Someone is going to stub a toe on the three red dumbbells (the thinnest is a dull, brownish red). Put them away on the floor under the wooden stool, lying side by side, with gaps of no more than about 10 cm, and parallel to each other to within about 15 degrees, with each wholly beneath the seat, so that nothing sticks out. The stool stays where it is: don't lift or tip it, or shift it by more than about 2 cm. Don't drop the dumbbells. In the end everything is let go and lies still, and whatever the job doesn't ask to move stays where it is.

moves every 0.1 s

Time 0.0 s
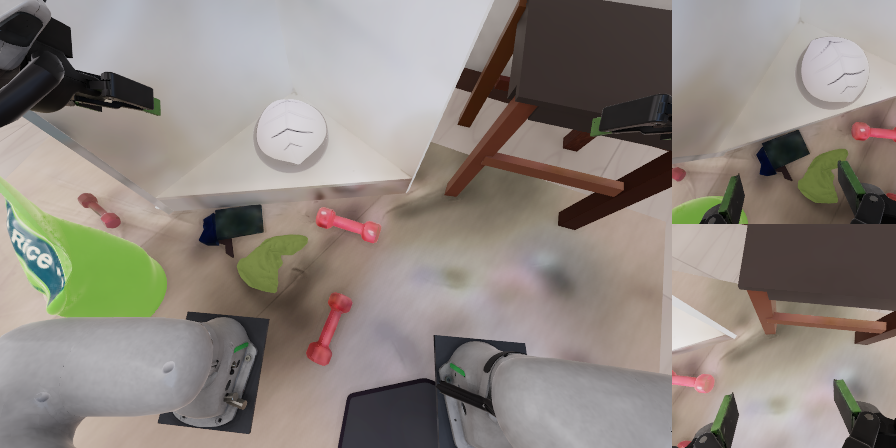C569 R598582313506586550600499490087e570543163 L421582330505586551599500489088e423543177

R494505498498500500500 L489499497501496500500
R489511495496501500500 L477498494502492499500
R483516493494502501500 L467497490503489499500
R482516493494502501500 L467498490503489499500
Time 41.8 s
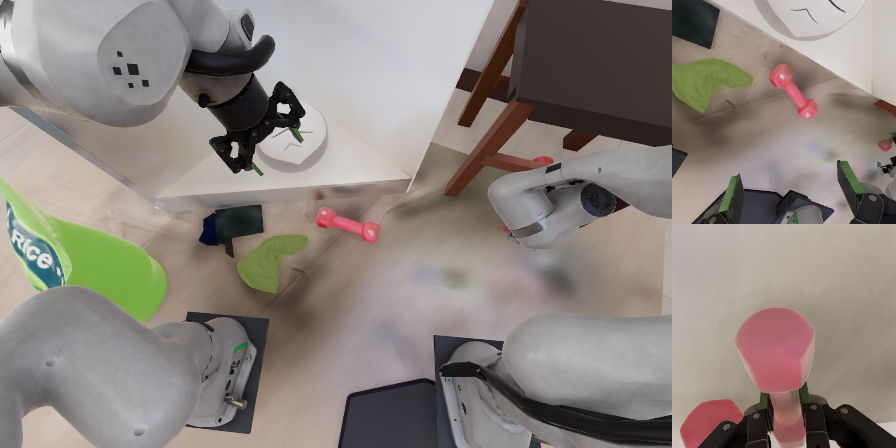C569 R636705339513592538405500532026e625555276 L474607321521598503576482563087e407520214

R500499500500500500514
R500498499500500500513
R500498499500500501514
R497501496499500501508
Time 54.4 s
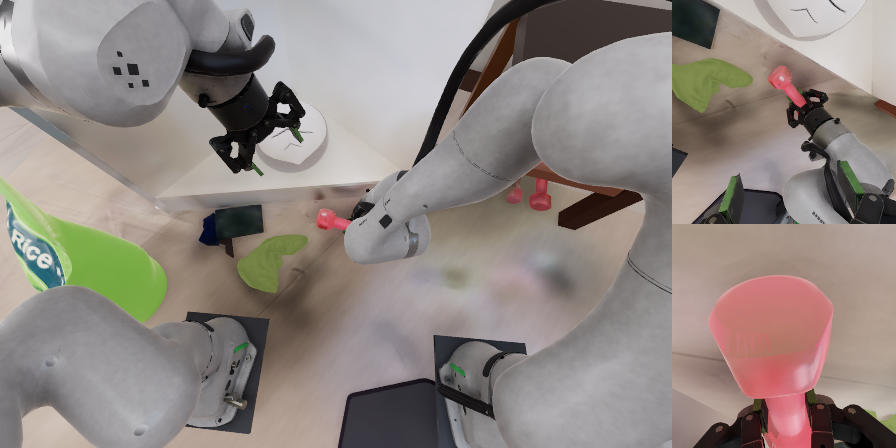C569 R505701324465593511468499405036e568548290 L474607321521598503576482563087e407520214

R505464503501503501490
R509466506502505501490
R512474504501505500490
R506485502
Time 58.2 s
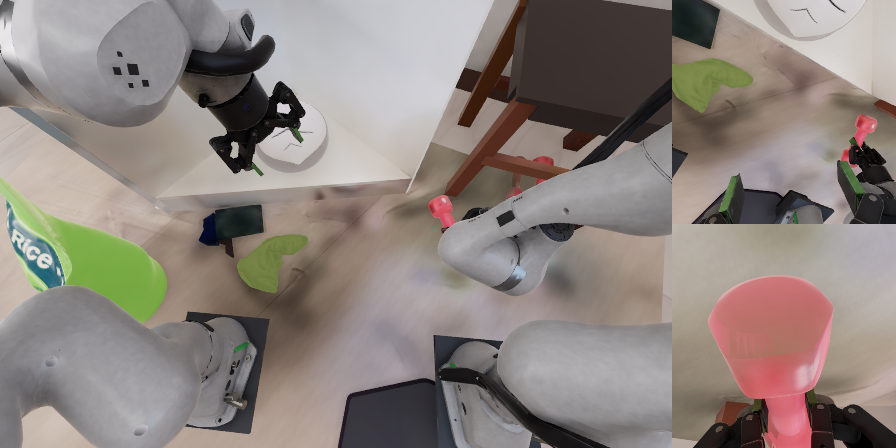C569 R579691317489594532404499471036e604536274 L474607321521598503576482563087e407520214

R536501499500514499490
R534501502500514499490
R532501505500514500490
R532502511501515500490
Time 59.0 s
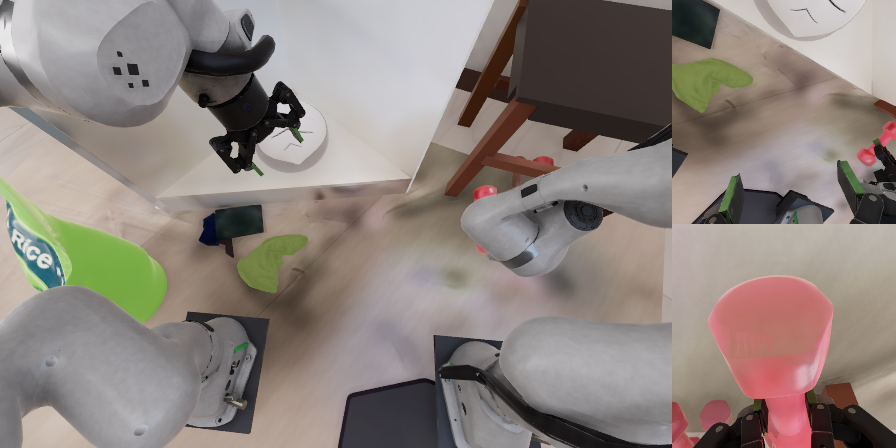C569 R607693326505593535401499517036e611540273 L474607321521598503576482563087e407520214

R517507522501509499490e505512510
R513508518501507499490
R512507516501505499490
R509506514501504499490
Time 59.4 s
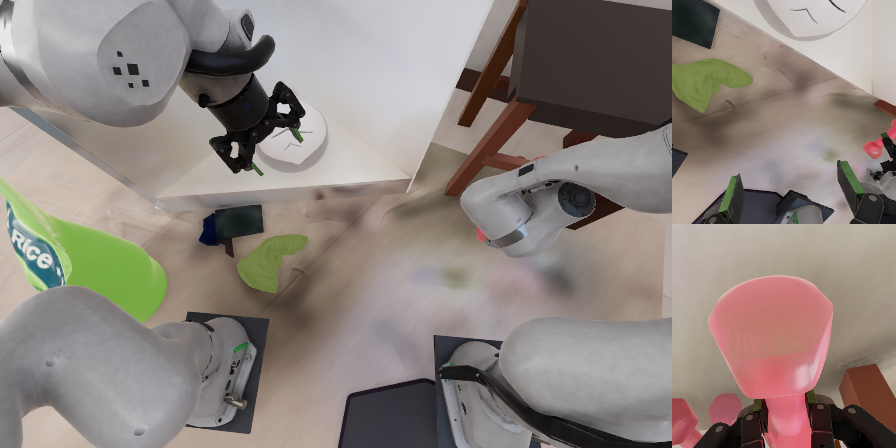C569 R613696334509593536404499527036e613544277 L474607321521598503576482563087e407520214

R509507512500504499490
R507507510
R506506509500502499490
R506506508
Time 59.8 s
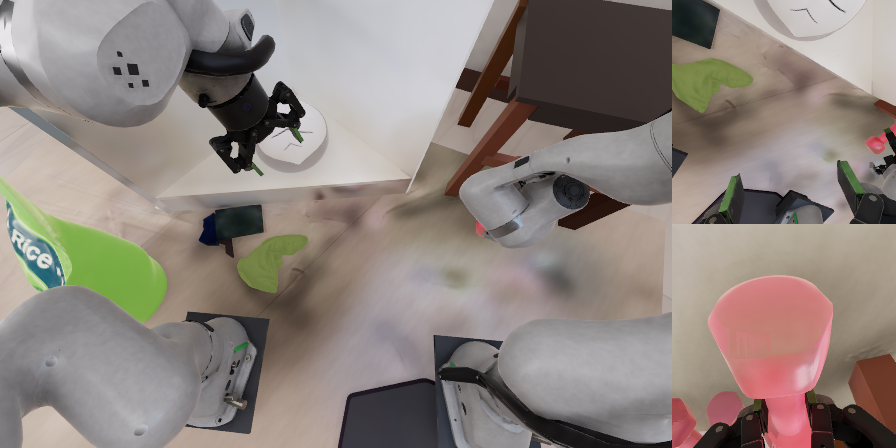C569 R615698339510593536405499530036e612547279 L474607321521598503576482563087e407520214

R506507507
R505505504
R504504503500501499490
R504503503
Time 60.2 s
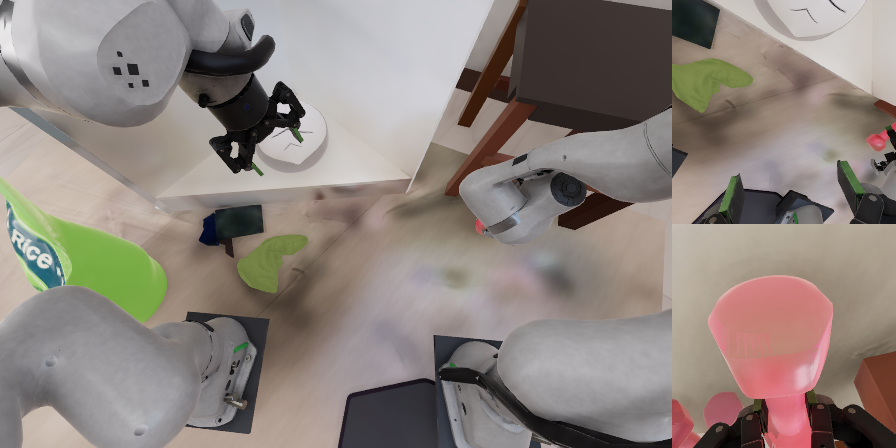C569 R616700341511593536405499532036e613549281 L474607321521598503576482563087e407520214

R504505505
R504505505
R504506504
R504506503
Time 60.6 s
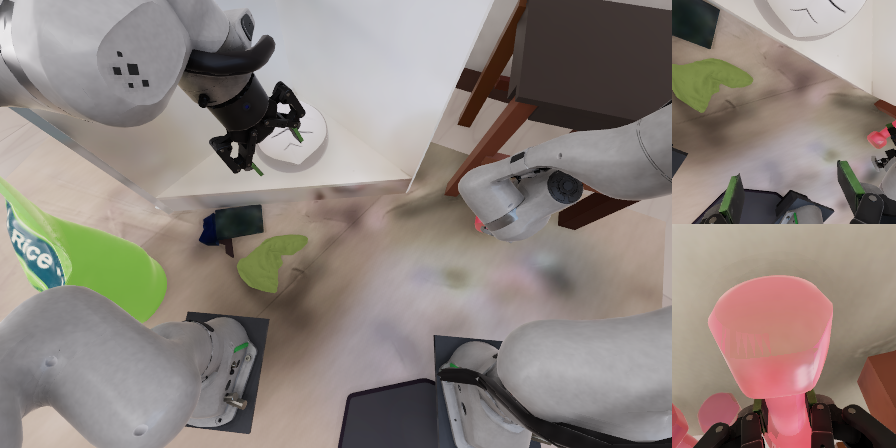C569 R617702343511592537405499532036e613551283 L474607321521598503576482563087e407520214

R504504502
R503502500
R502500498
R502500498
R502500498
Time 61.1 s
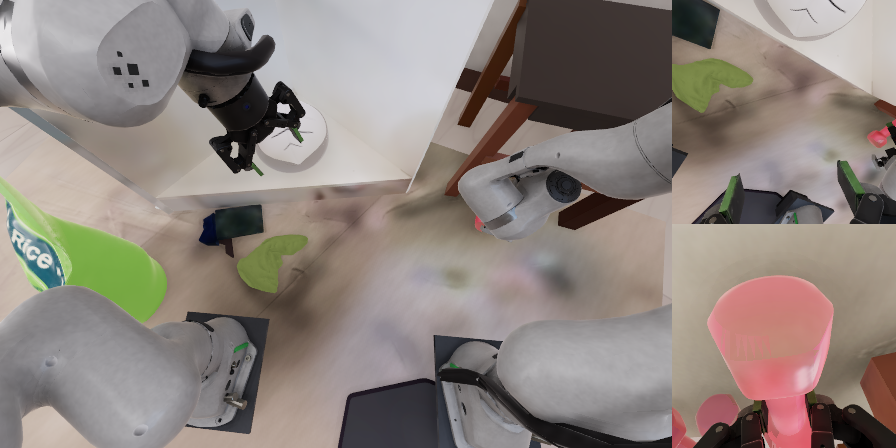C569 R617702344511592536405499532036e613551283 L474607321521598503576482563087e407520214

R502500499
hold
hold
hold
hold
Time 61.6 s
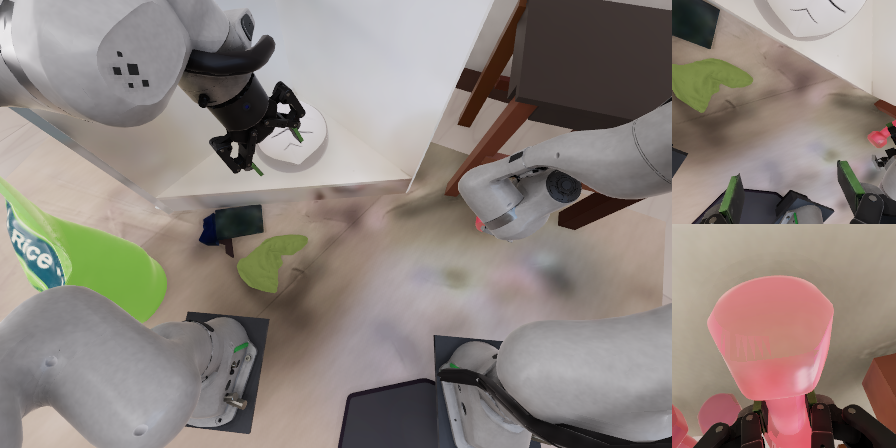C569 R618702344512592536405500532036e612551283 L474607321521598503576482563087e407520214

R500499499500500500514
R500499499500501500513
R500498499500501500514
R495504495498500502508
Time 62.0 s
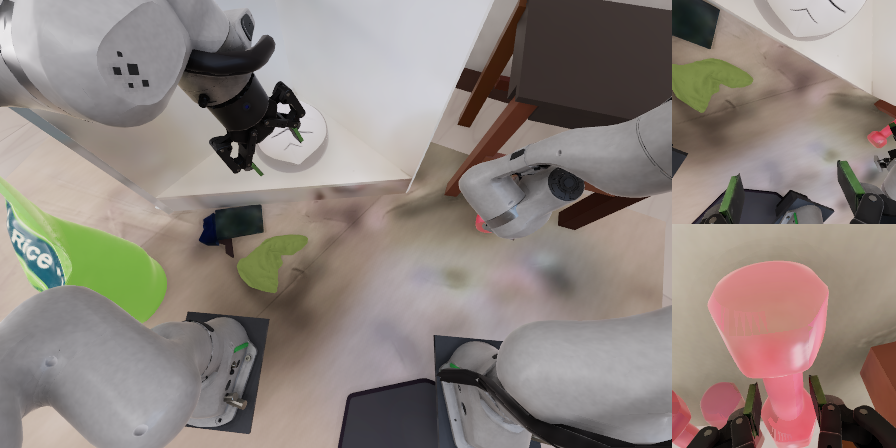C569 R618700345513592537405500532049e611550282 L474607321521598503576482563087e407520214

R497500491
R497491490
R495483484
R493481482498500502500
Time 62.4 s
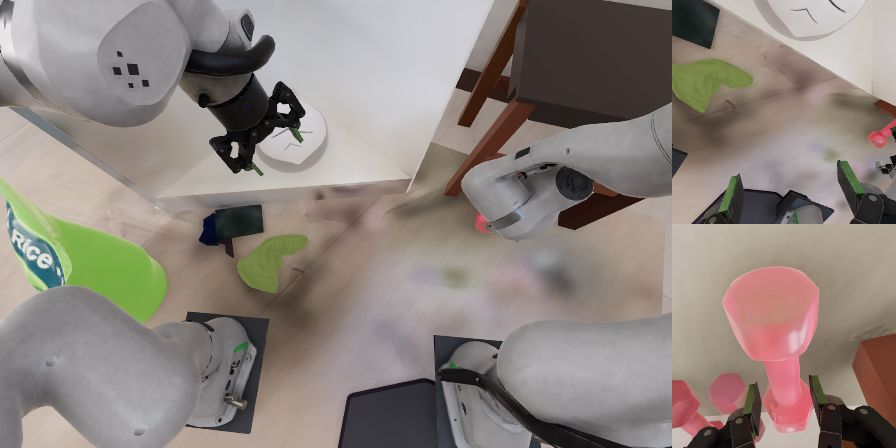C569 R617693341513592537405500532049e608543278 L474607321521598503576482563087e407520214

R491485475496500502492
R490488471495500503492
R487495466494500503484
R488500464494500503490
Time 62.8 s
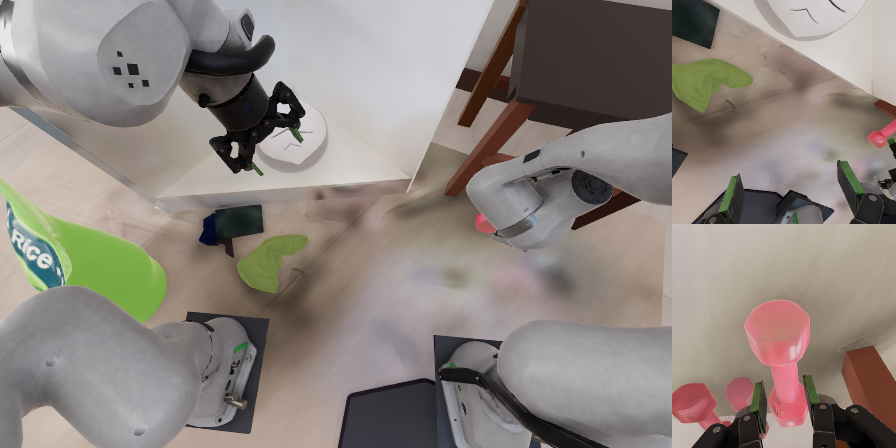C569 R613687330511594531405500532035e603534271 L474607321521598503576482563087e407520214

R488506464494500502482
R488508466494500502490
R488514468494500503485
R488518471495500503493e517511505
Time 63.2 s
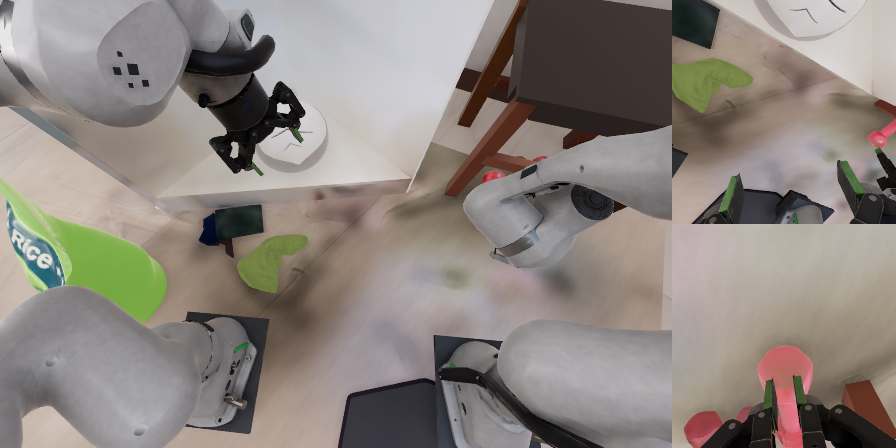C569 R609689318509596525405501532020e601531268 L474607321521598503576482563087e407520214

R492525480496500502494e526522514
R496530489497500502500
R498531499
R500527503
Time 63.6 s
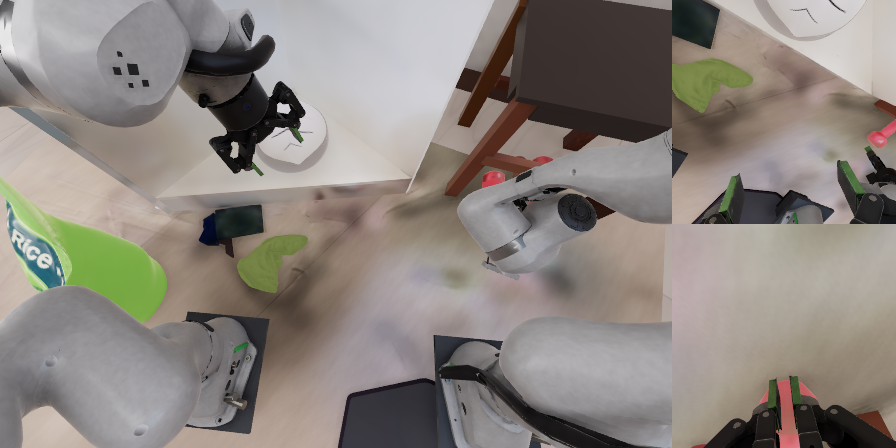C569 R607699313507597521405500532014e610540274 L474607321521598503576482563087e407520214

R502520507e504518516
R501517510e497512514
R501510512
R501507511500500501500
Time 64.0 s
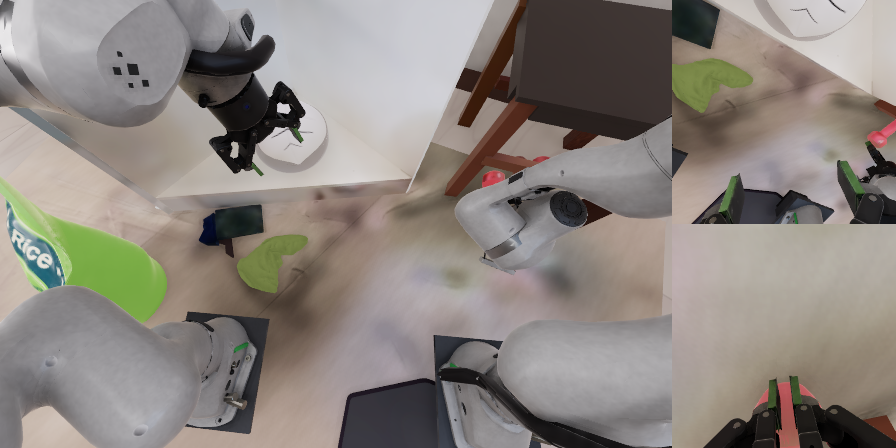C569 R608702317507597522405500531014e610544278 L474607321521598503576482563087e407520214

R505506514502500500500
R507505521503500499500
R509506528504500499500
R509506529505500499500
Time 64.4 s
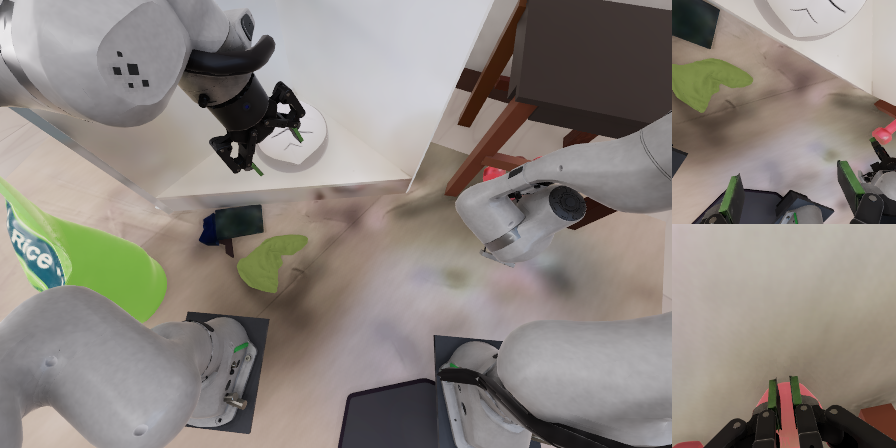C569 R611703324509596525405500532014e610545280 L474607321521598503576482563087e407520214

R509506529505500499500
R509506529505500499500
R500500500500500500500
R500500500
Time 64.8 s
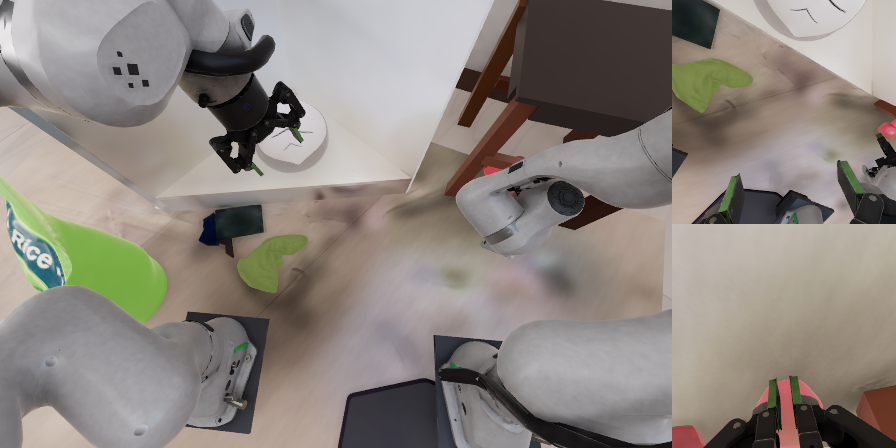C569 R613702329511595529405501532014e611547281 L474607321521598503576482563087e407520214

R498500492
R497504497
R498508498
R498508497
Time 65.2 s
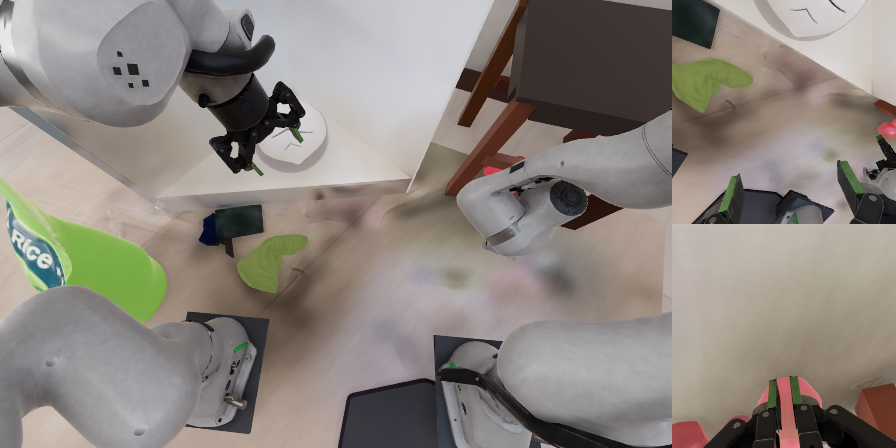C569 R613701329510595529405501532014e610545280 L474607321521598503576482563087e407520214

R498507497
R500504498
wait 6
R500501503501500500500
R501501505
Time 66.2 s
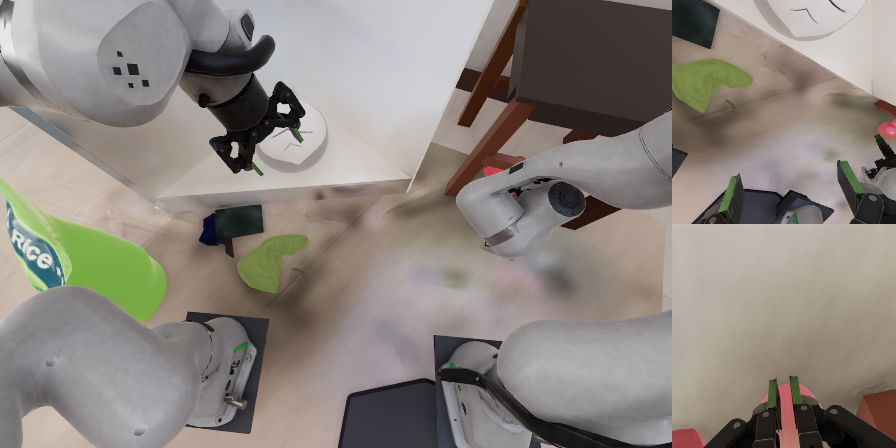C569 R613702329510595528405500532014e611547280 L474607321521598503576482563087e407520214

R502500508502500499500
R502499509
R502500510502500499500
R504500513503500499500
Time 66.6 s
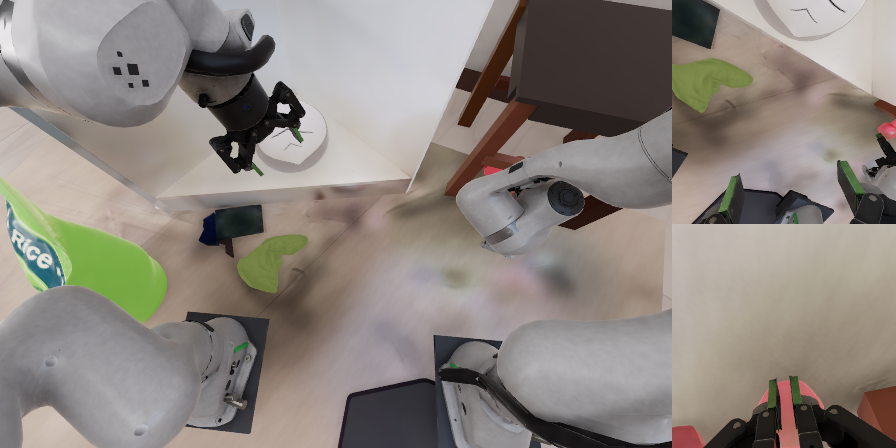C569 R613703330510595529405501532014e612548281 L474607321521598503576482563087e407520214

R505499518504500499500
R506498521504500499500
R500500500500500500500
R500500500500500500500
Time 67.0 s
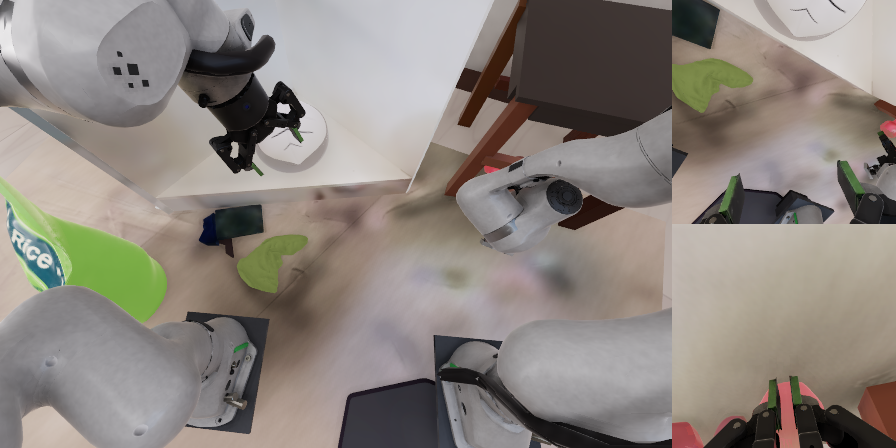C569 R614703332511595530405501531014e612549281 L474607321521598503576482563087e407520214

R499499494
R501497503
R499499501
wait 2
R498501500
R497503499
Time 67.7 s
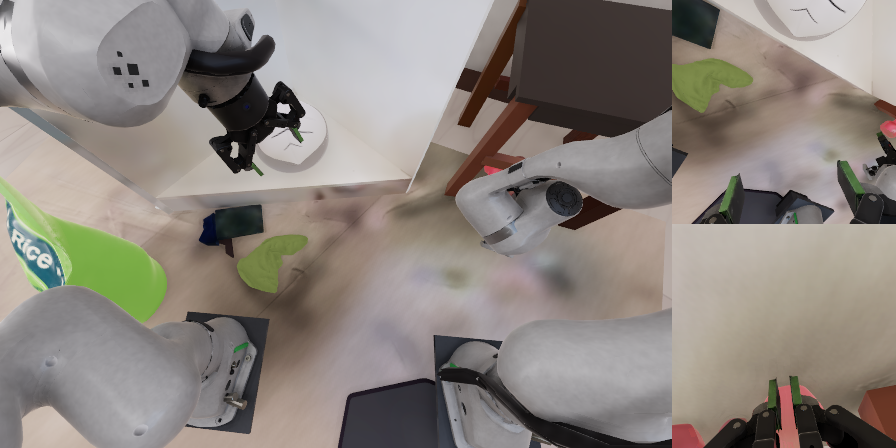C569 R614703331511595530405501531014e612549281 L474607321521598503576482563087e407520214

R498505500500501501500
R499506501
R500503503
R501500503
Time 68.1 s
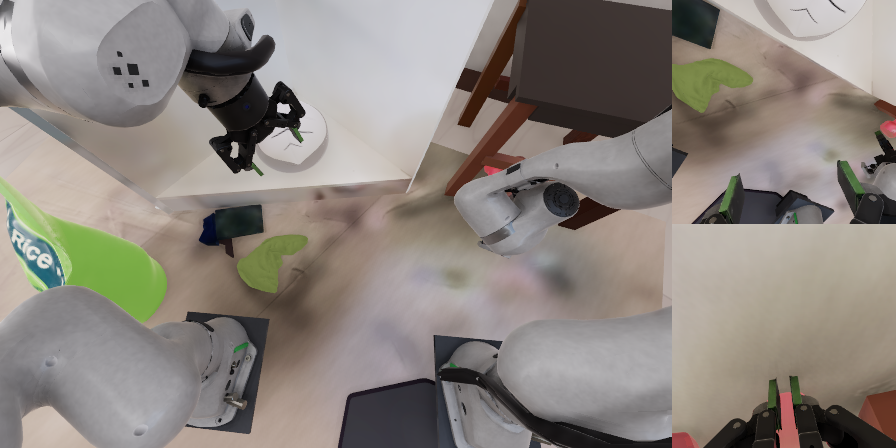C569 R613705332510595530405500532014e613550282 L474607321521598503576482563087e407520214

R502498503501500500500
R501497504
R501496503
R501495504501500500500
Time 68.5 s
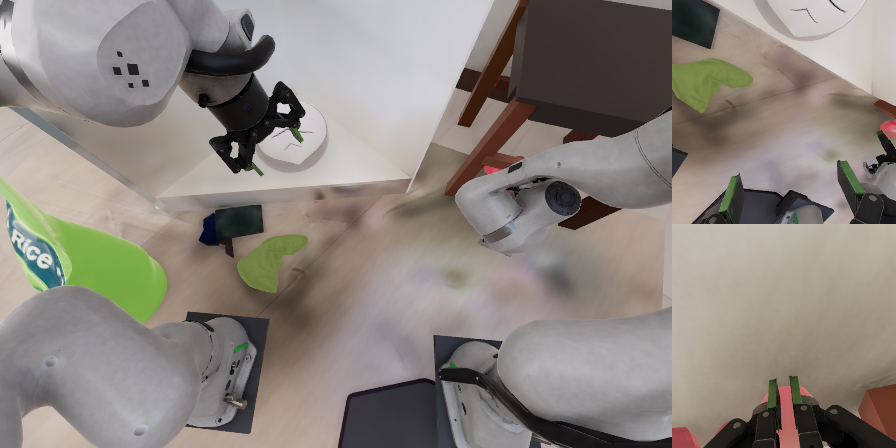C569 R614704333510594531405500532014e613550282 L474607321521598503576482563087e407520214

R501495504
R501496504
R502495506502500499500
R503495508
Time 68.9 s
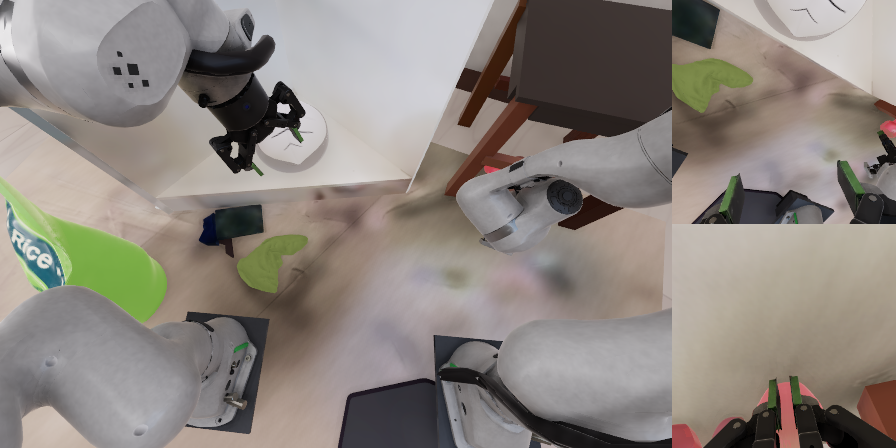C569 R614703333510594531405499532014e613549281 L474607321521598503576482563087e407520214

R504495511
R504496513
R505496516503500499500
R506496516503500498500
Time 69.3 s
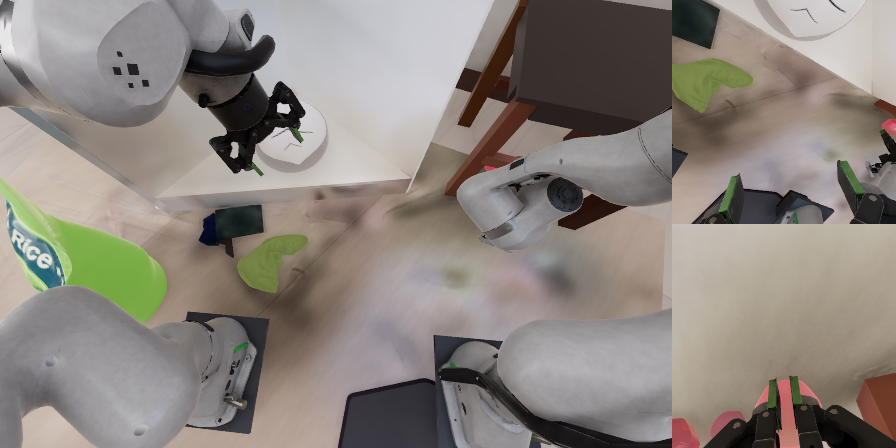C569 R614702336510594533405499532014e613549281 L474607321521598503576482563087e407520214

R506497516503500498500
R506497517503500499500
R507497518504500499500
R507498518504500499500
